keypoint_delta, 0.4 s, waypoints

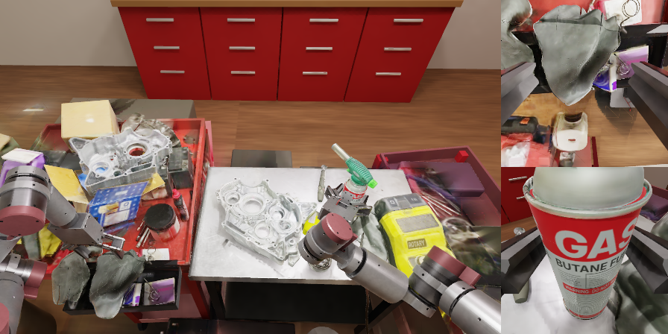R 314 750 550, 53 40 74, 81 -1 -58, 66. L -410 759 348, 0 100 4, 100 0 -3, 82. Camera 857, -1 75 66, 100 1 0

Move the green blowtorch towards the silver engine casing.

R506484497473500500460501540 L500500500
